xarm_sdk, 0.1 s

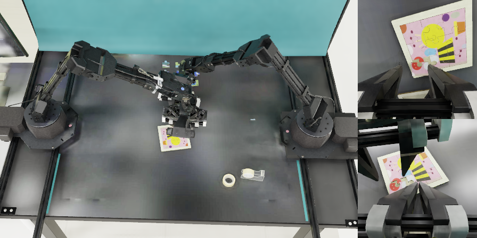R 44 16 32, -88 21 -43, 23 97 -1, 0. L 7 -22 35, 1 1 -100, 8 100 1, 37. Camera -773 -23 1254, 56 1 -83, 3 -100 0
right.set_servo_cartesian([44.4, 16.3, 32.2, -178.8, -64.8, 165.5])
right.set_gripper_position(0)
left.set_servo_cartesian([6.6, -22.2, 35.0, 179.5, 0.5, 175.5])
left.set_gripper_position(511)

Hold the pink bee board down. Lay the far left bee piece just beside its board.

right.set_servo_cartesian([42.9, 13.7, 27.2, -178.5, -64.8, 165.4])
left.set_servo_cartesian([12.7, -18.4, 28.9, 179.2, 0.6, 175.9])
left.set_gripper_position(499)
